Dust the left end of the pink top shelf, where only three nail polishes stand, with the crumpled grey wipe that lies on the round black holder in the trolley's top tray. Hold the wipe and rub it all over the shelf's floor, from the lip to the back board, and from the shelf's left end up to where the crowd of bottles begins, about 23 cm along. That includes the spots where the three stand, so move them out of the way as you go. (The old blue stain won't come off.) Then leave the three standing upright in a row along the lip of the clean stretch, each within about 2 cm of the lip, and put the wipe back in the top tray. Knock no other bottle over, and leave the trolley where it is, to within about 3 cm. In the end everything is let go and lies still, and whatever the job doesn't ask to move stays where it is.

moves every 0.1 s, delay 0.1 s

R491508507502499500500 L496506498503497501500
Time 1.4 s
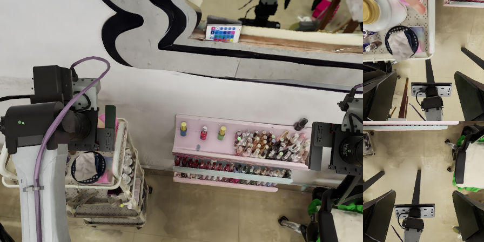C560 R589642309506588547599499489087 L450643319505589545600497495087

R482515514503498500500 L491513496507494501500
R468525524506497500492 L485520492513489502500
R460525531511498500492 L479518492521485503500
R458525536515499499490 L475515496526483505500
R459522541518501499495 L473514501528482505500
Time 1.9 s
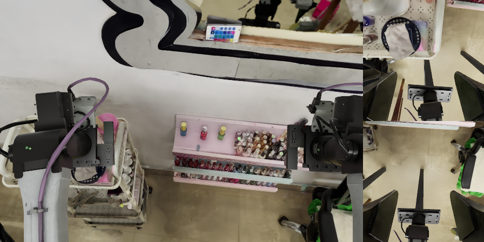C560 R578654314501589545600500497079 L447654313500587549600498504087

R460522545519502500492 L473513506527483505500
R460521547519502500495 L473512508526483505500
R460521547519502501492 L476506509524485506500
R459521548519502501495 L478501509522487506500
R458525549518501501492 L481495510519490505500
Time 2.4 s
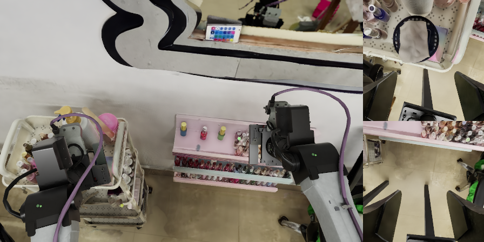C560 R558669327498581558600500504067 L439667309484573567597499524087

R457529550516501501494 L484493509516492504500
R456530550516501502491 L488490509512494503500
R455528550517501502495 L492489508510496503500
R455527549517500502492 L493488507508497503500
R454527549517500503495 L494490505507498503500
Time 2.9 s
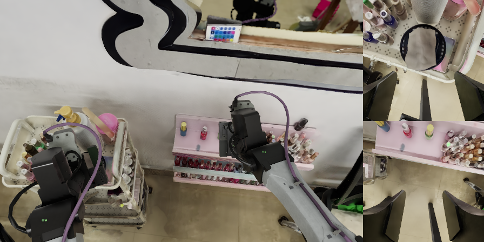C560 R542683340495575566600499508056 L437668310479566572596498529087

R454527548517500503492 L495491504506498502500
R454527547517500503495 L495491503505498502500
R454528546516499503492 L496492502504498502500
R454527546516499503495 L497495502503499501500
R457524547515500503495 L498497501
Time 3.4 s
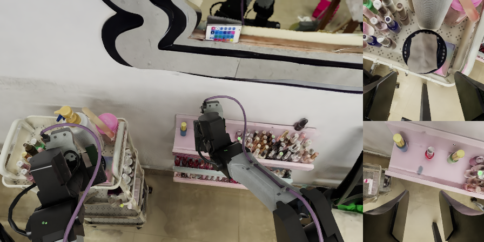C560 R524701354491567573599498514045 L436666311477563574595498531087

R458517550515501504500
R464509547514501505500
R471507541512502504500 L502501500
R479504532510502504500 L501501500
R483502525508502503500
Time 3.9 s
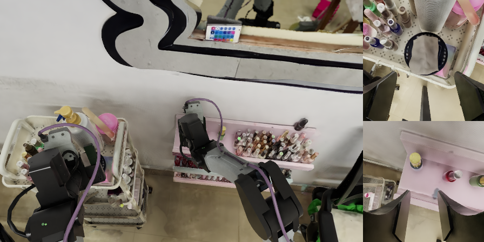C560 R512715366489562578599498516042 L435665311476561575595499532087

R487497518507502503500
R490493514506502502500
R491490511506502502500
R492491510505502502500
R492492509505502502500
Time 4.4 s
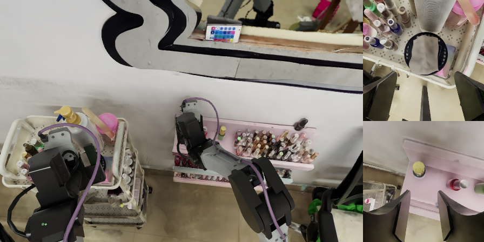C560 R510717369489560579599498515042 L435665311476561575595499532087

R493492509504501502500
R494494508504501502500
R496497505
R499500502
hold
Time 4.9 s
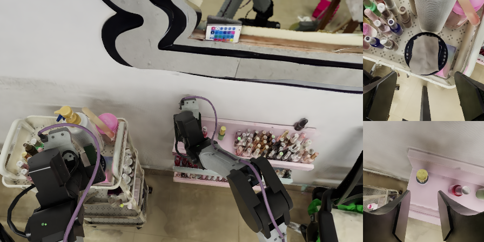C560 R508715372489556582599499514042 L435665311476561575595499532087

hold
hold
R498507506 L498509506
R497515513 L495516512
R496524519 L493523518
R497529520 L491524522
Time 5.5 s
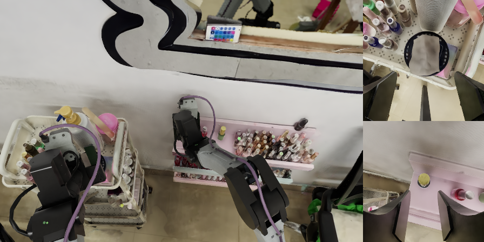C560 R506718375489555582599500514042 L434670312476563574595498532087

R500526518 L492520523503501501500
R501520516 L493514522504501502500
R502513513 L495507519505502502500
R503509512 L496503517505502502500
R504505509 L498501512504502502500
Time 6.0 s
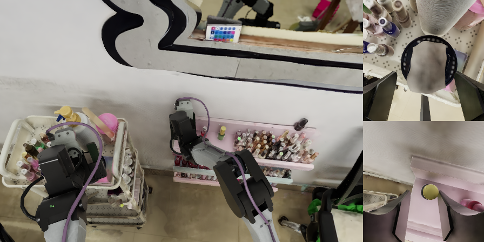C560 R504727380489556582599499513042 L432679318476564573594498533087

R504503506 L499499508503501502500
R504502503 L500498506503501501500
R504501503 L500498505
R504502502 L500499504
R504502502 L501499504
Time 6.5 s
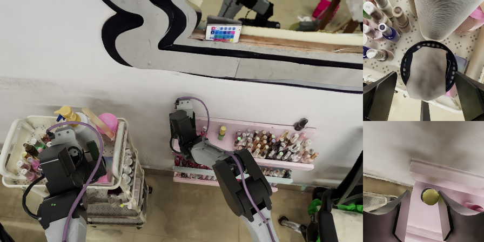C560 R504728381489556582599500513042 L431679319476563574594498533087

R504502502 L501499503
R502502501 L501499502
hold
R498501499
hold
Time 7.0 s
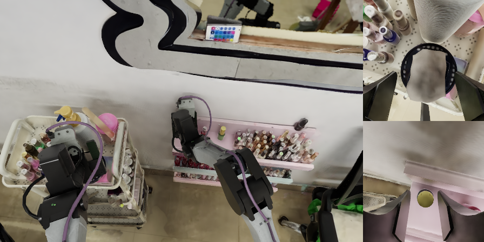C560 R505728381489556582599500514042 L431679320475561575595498533087

hold
hold
R500500500500500500469 L500501500499501501460
R500500500500500500469 L500501500499501501460
R500500500500500500480 L500500500499500501460
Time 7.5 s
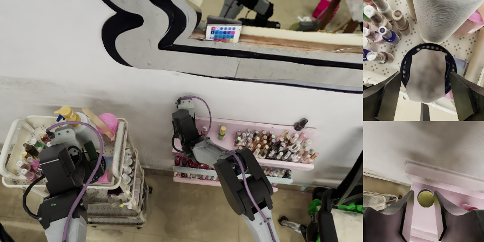C560 R505728381488556582599500514025 L431679320476561575595498532060

R500500499500500500491 L500500500500500500460
R500500500500500500491 L500500499499500500460
R501501500500501500491 L501503497498500500477
L501503496498500499486
L501503496498500499487
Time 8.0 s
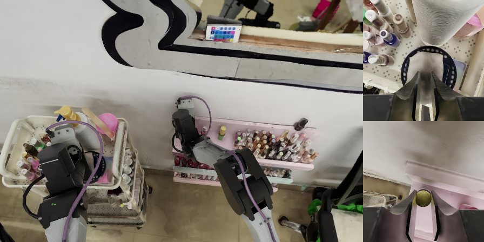C560 R505728381488556582599500515020 L431678321475560576595499532014

L501503496498500499488
L501503496498500499488
L501503497
L501503497
L501503497
L501503497
L502503497
L502502498
L502502498
L501502498
L501502498
L501501499
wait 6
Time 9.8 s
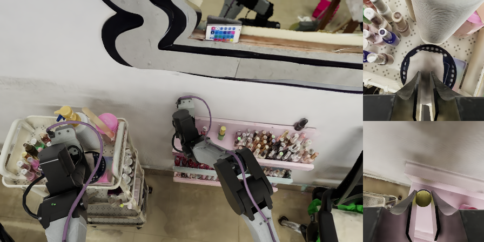C560 R505728382489556582599499514020 L431679320476561575595498532013

hold
R500486496 L504485499500501500490
R500473494 L507471498500503500490
R503456481499498500490 L513451497501505501490
R508439468 L517432502504508502490
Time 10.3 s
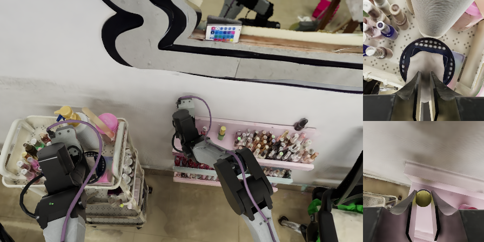C560 R506728381489557581599499514020 L434676317479567572595498530013

R512430452500495500490 L532432506507508503490
R510424447504494502490 L545444506506507503490
R512432444505492503490 L557471506504503502490
R515444442504490503490 L555483506504496502490
R528456449503489502490 L552490512506491502490
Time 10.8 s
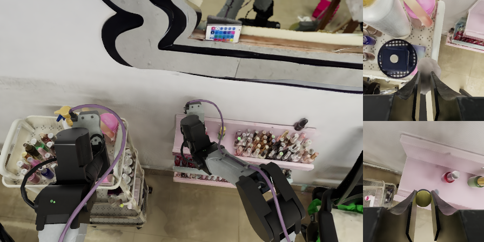C560 R514712363489559580599498515020 L454660317493567574599498510014

R538460457504488502490 L549488518509487501490
R549466471505488503490 L546492528512487500490
R558471482506488503490 L545498536513488498490
R558476488507487503490 L540506546515491497490
R554479488507484502490 L539511556517494495490
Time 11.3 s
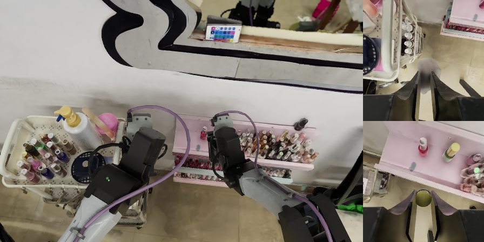C560 R536705349485562577598499520020 L477668319491572568600506507014

R548479488508483502490 L535519563518497493490
R544478489508482502490 L532527565517500493490
R534478490509482502490 L532531566516503493490
R526479490508482502490 L534530568516506493490
R513482488507483501490 L533529570516507492490
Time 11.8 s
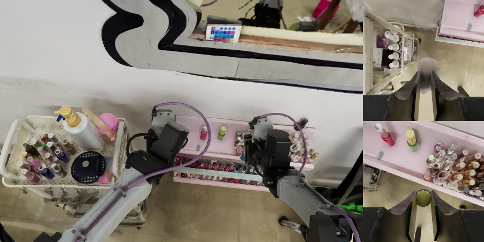C560 R562705347480561577597501524020 L488686334492572569600506505015

R505483488506485501490 L533529569516508492490
R495485488505487501490 L533529569516508493490
R490485489505489501490 L534529568516509493490
R489486490504490501490 L534528567516508493490
R490486490504492500490 L535524570518507492490
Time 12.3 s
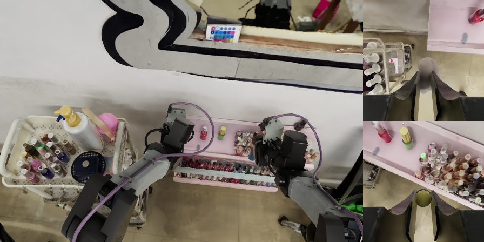C560 R567704346474559576595501532020 L497713350501574567600505494016

R491486491504493500490 L534523569519505491490
R492486491504493500490 L531526564519504492490
R493487493504494501490 L525525554518502493490
R495491496503496501490 L521522547517500493490
R497497498 L516514541517499493490
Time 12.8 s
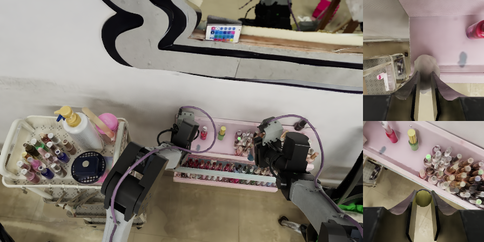C560 R565700344469556577593500537020 L505734362506572569599503488016

L512514534515499494490
L508512528513499495490
L506510524512499496490
L504503520511499496490
L503501517509499497490
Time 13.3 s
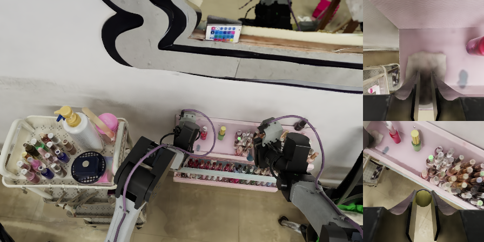C560 R565700344468556576592501538020 L507740367509568573599500488016

L502500515508499498490
L501500514507499498490
L501499514507499498490
L501500513507499498490
L500499512506499498490
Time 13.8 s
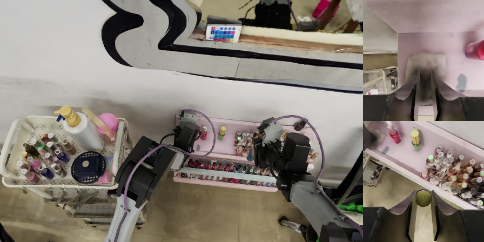C560 R565700343468556576592501538020 L508740369510566575599499488016

L499500508504499499490
L498500505503499500490
L498500503
L498500501
L498500500
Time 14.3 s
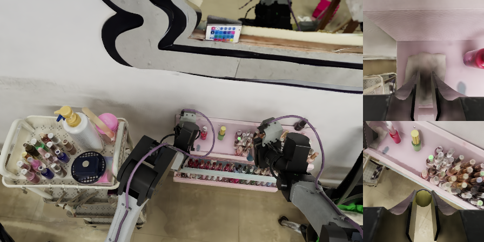C560 R565700344468556576592501538020 L509740371511562578599498488016

L498500500
L498500500
L498500500
L498500500
L498500500
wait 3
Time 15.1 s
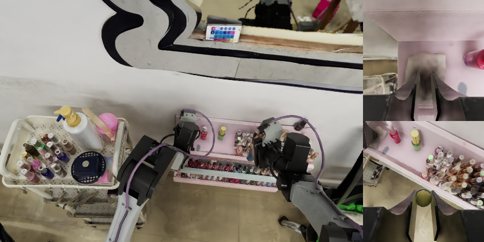C560 R565700344468556576592501538020 L508740371510562578599499488016

hold
hold
L493500505502500500490
L486500512505500499490
L480500517507500499490
L477500519508500498490
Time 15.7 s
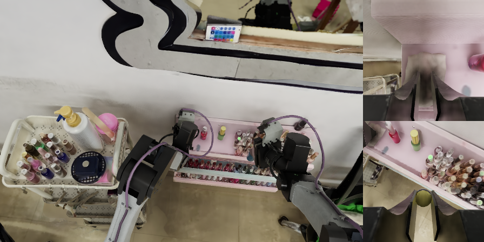C560 R565700344468556576593501538020 L506740373508560580599500490016

L501500509506502499490
L526501500503504499490
L544501494502504499490
L556500493501504498490
L552501487497506496490
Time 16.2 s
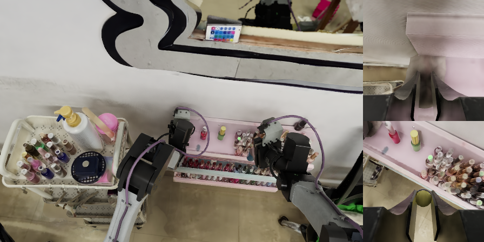C560 R565700344468556577593501538020 L502740377498554584600507498016

L547502481493508493490
L526503485493509490490
L501503490494508491490
L482503493494507492490
L468502494495506494490
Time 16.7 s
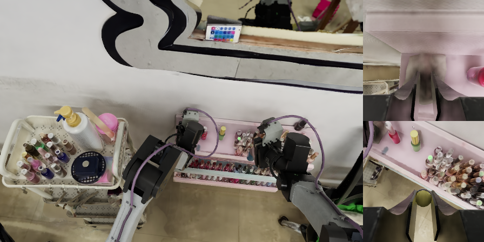C560 R565700344468556577593500538020 L508740376504556583600504493016

L472503486492504497490
L482503478489504500490
L510503474489504501490
L531502474491505501490
L544501476492504501490
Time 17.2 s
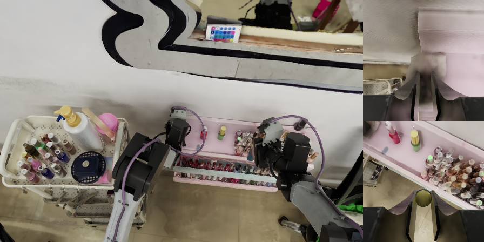C560 R565700344468556577593501538020 L500740376505558582600500494016

L556500477493505499490
L546502473490504498490
L528502473488502498490
L495502483490500498490
L474502488492500498490
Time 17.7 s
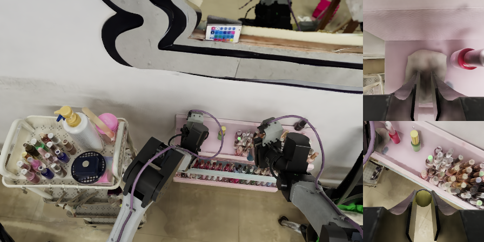C560 R565700344468556577593501538020 L514740370508563578599502489016

L461501491493501498490
L449502492493500499490
L465499492494502500490
L485495491495504501490
L501495487495505501490
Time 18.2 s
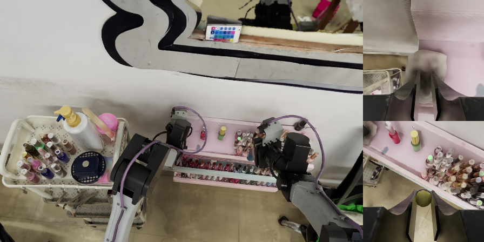C560 R565700344468556577593501538020 L499740372506565576600499493016

L505495486495505500490
L506495487495505500490
L506495487496505500490
L506494487496505499490
L506494487496504499490
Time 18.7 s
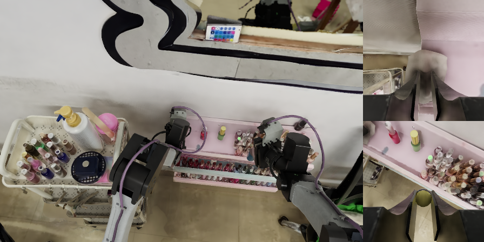C560 R565700344468556577593501538020 L499740372505565576600500493016

L505495489496504499490
L505496493498503499490
L505496497
L504496498
L504497499
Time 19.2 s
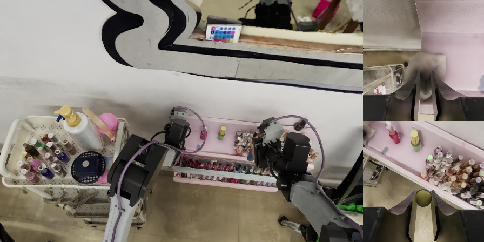C560 R565700344468556577593501538020 L499739369507568573600500491016

L503499499
L503500500
L503500500
L502500500
L502500500
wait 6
R487503504500501500490 L496486500
R474507509500502500490 L491472499
R456512517500504500490 L483452496
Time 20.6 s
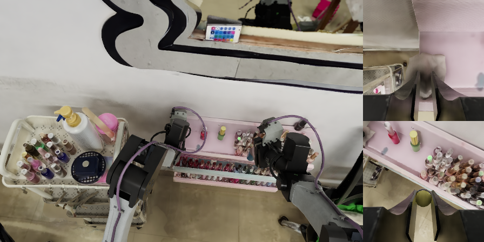C560 R564700344469556577593500537020 L499738368508568573599499489016

R443518522499506500490 L475438495
R441518526500509500490 L471428494504498501490
R443510533502511500490 L467423496506497501490
R446500541506513500490 L466426490507497501490
R445498544507514500490 L467430487506498501490
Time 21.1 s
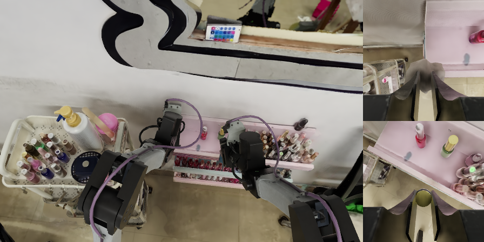C560 R539711348470561573593502537020 L494715361511568572599497488016

R444501541506514501490 L467434484506498502490
R443506537504514500490 L468436485506498502490
R444510534504513500490 L471443488506498502490
R445512533503513500490 L474451490505498502490
R457522525501511499490 L478464495504498502490
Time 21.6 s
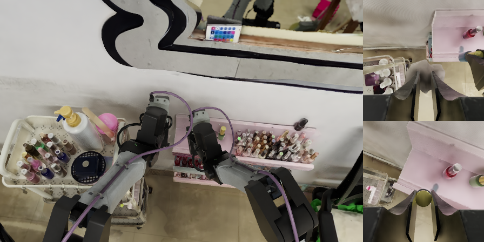C560 R512714361476556579596501528020 L486691352512564576599497488016

R468530519499510498490 L481471499503498502490
R486534509498508497490 L485478505504497502490
R496532504498507497490 L488479510505497502490
R500525500499505498490 L490478514507497501490
R499518501501504499490 L491477516508497501490
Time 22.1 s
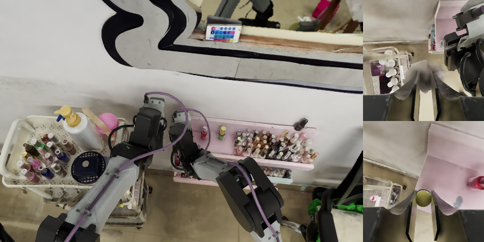C560 R502726365483558580598500521020 L483688347511568573599498487016

R496510502502503500490 L492475517509497500490
R496507502502502499490 L492475518509497500490
R497506501 L493475518509497500490
R498506501 L496478515508498500490
R499506501 L498484511507499500490
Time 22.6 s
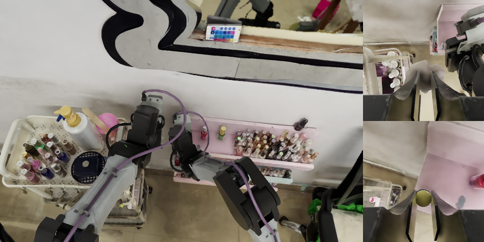C560 R501727365483557581598501520020 L482685349510566575599498488016

R499506501 L499491507505499500490
R499505501 L498496506503499500490
R498501502 L499498504
R499501502 L499499502
hold
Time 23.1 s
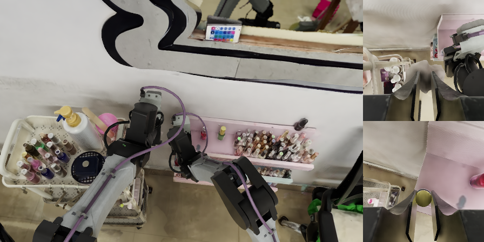C560 R501728365485556581598499519020 L481682351510562578599499488016

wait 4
R501501499
hold
R501501499
R501501499500500500518
R501501499500500500518
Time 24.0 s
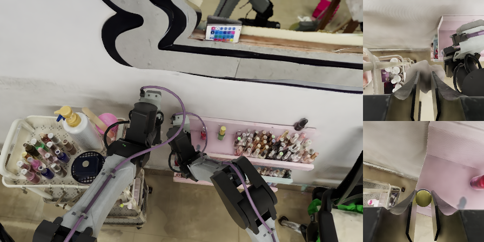C560 R501728366485556582598499519022 L481682351510562578599499489016

R501501499500500500514
hold
R501501499
R501501499
R501494497
R501487496
R502474493
R502462491
R516451493
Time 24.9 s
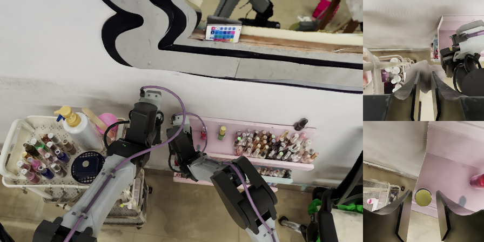C560 R501728365486557581598499519037 L481682351510562578599499489016

R530445497501502501500
R548458502501503501505
R561475506500503500505
R561494505499502499505
R550500503
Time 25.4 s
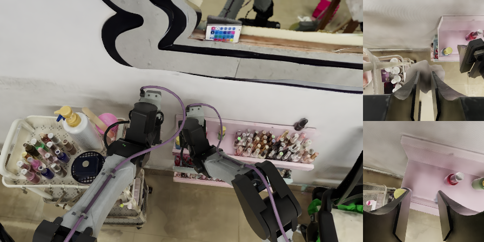C560 R515716366490557582599499512041 L481682351510562578599499489016

R529494503502496501500
R514487505504494502500
R503482505506494502500
R499481504506495502500
R498482502505495502500
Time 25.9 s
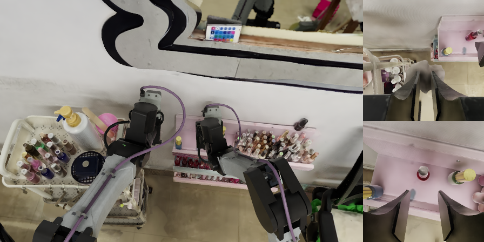C560 R528721367493560580599498510043 L481682351510562578599499489016

R498482502505496502500
R498482502504496501500
R499483501504497501500
R500483502504497501500
R500485503504498501500
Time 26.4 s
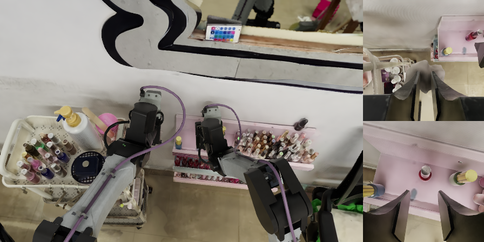C560 R527720367491559580599499513043 L481682351510562578599499489016

R500490503503499501500
R500497501
R500502499
R500503498
R500503499
